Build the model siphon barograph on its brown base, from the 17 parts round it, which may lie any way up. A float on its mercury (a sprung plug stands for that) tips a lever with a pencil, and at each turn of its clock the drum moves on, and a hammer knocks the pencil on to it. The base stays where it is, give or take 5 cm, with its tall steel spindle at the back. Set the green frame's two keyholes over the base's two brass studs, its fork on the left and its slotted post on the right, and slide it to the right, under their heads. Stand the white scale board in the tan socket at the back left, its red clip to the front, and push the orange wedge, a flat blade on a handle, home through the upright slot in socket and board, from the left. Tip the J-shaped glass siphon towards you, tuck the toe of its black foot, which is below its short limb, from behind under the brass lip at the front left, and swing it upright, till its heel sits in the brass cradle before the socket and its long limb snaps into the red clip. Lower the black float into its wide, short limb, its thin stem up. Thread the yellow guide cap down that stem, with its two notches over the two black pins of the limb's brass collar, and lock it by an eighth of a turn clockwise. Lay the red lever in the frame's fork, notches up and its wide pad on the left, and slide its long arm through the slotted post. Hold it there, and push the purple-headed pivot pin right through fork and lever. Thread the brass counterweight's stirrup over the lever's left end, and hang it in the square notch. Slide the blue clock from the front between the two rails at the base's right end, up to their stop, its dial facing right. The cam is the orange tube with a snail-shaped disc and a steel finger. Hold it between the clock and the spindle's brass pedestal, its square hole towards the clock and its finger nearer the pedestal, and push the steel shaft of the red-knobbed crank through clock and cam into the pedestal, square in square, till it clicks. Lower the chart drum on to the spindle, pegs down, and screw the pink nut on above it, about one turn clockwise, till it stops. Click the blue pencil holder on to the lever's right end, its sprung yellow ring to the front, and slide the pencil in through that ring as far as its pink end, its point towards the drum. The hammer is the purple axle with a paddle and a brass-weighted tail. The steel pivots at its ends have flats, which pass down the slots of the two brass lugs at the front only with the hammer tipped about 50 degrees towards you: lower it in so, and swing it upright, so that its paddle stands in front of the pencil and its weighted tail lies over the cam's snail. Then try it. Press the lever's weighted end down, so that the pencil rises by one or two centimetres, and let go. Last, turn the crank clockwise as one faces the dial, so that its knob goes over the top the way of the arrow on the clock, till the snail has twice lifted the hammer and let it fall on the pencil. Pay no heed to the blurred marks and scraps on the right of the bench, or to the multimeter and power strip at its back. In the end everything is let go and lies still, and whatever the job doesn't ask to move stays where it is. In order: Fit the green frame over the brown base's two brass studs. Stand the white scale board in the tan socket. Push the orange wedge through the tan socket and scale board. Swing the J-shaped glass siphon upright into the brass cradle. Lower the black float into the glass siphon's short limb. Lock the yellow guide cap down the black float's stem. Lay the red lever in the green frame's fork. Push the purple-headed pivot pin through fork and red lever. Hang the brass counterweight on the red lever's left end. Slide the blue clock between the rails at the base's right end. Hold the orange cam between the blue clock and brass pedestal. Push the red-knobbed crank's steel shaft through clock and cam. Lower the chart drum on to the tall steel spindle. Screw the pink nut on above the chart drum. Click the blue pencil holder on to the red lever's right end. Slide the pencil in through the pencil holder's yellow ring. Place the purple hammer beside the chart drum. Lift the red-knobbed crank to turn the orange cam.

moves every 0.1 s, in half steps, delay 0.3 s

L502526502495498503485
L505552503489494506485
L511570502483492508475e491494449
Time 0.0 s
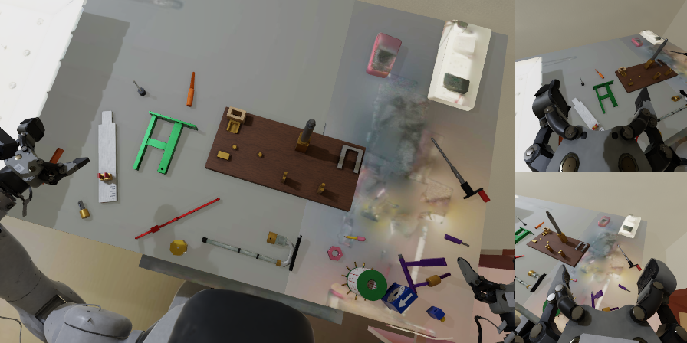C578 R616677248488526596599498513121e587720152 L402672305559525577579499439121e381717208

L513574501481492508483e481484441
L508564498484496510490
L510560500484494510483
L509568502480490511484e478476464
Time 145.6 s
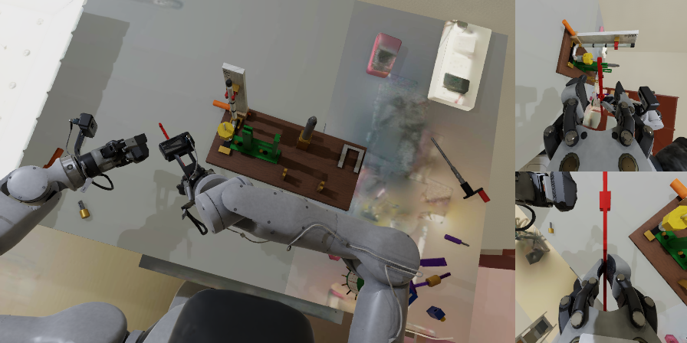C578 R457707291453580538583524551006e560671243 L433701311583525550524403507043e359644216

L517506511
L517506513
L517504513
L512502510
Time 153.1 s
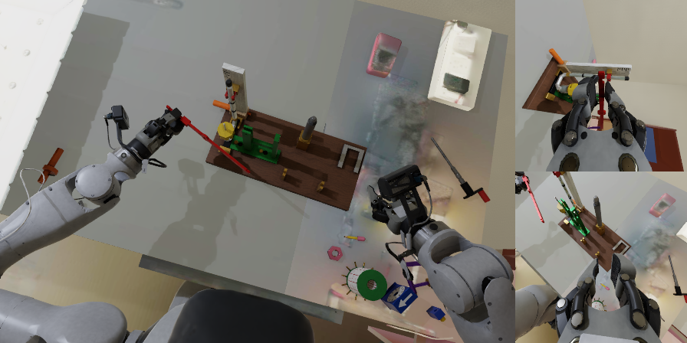C578 R564681280464561571591505542022e616669168 L451702330561515578513401510010e360664228

R563496497506502501500 L499496515507484494491
R582496499506508499500 L501496516508480492491e510548510
R551500499502506500500 L504500507503488495491e507538505
R549500498502504500500 L504502509503488495491
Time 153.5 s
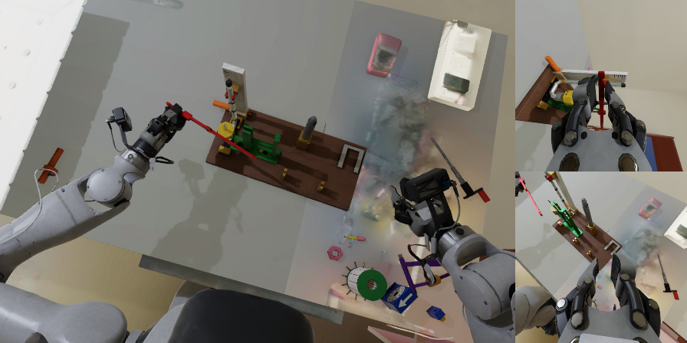C578 R575679280465557574591503540022e615668161 L451701333553510585507400507010e361669231

R553498497504502499500 L501502514507484494491
R559498497504504501500 L505506513505486495491
R547500500 L503508512503488497491
R531502499 L500506508502492498491
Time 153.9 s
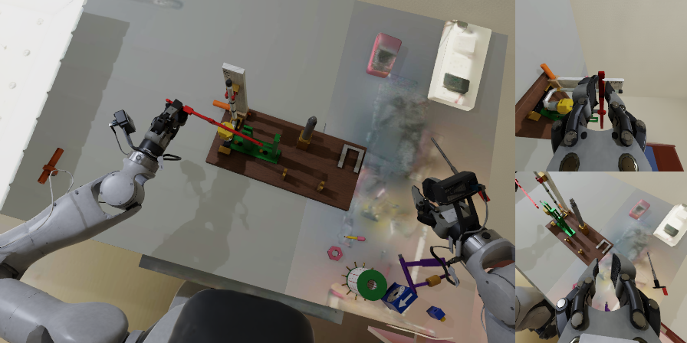C578 R586678280467555577592501538022e614667156 L452700336543504590503400503010e363677233

R522502499500504500500 L502514502
R522502499 L502518500502496500491
R522500499 L504520499
R520500500502502500500 L504520499
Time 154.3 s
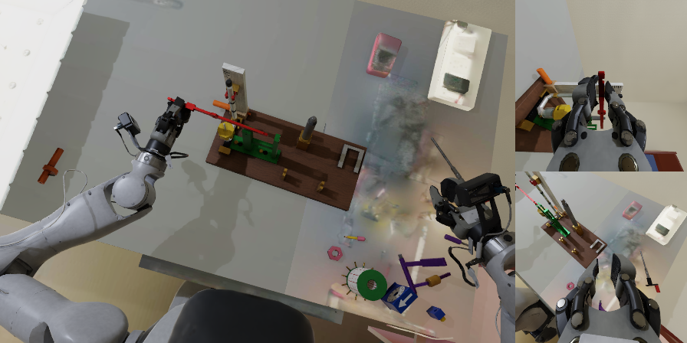C578 R594677280468553578593501537022e614667154 L453701337537501593500400501010e365683235

R516502499 L502516500
R514504499 L500514500
R514502499 L500514500500498500491
R514502499 L500514500
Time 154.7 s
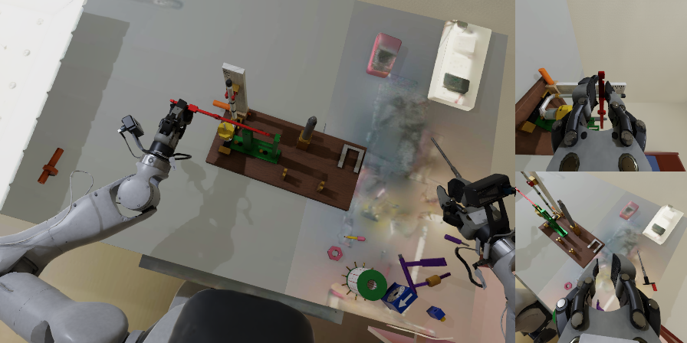C578 R597677280469553579593500536022e614667154 L454704337535500593500400500010e367686235

R512502499 L502514500
R508502500 L500508500
L498506500e503510495
L498504500e503510495
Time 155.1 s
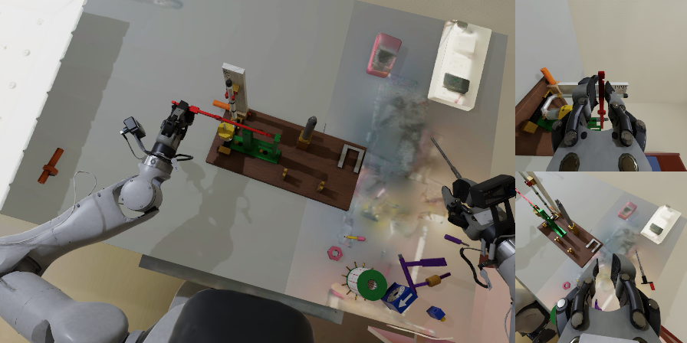C578 R600677279470552580593500536022e613667154 L454705337535499594500400499010e367687235

hold
hold
hold
L500502502496498501491
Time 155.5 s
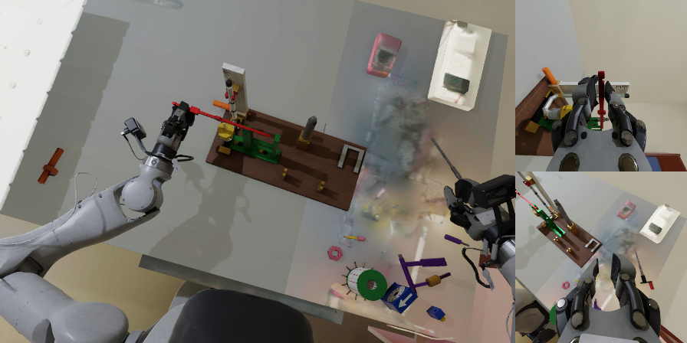C578 R601677279470552580594500535022e613667154 L454706337535500594500400500010e368689235

L500504502493498504491
L500504500
L500504500
L498506500
L498508498
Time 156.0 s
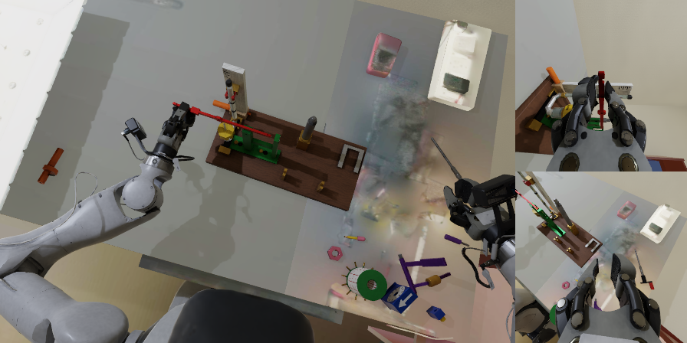C578 R600677279470553580593500536022e614667154 L454708337534503594501400503010e368689235

L500508498
L500510500
L500510500
L502510498
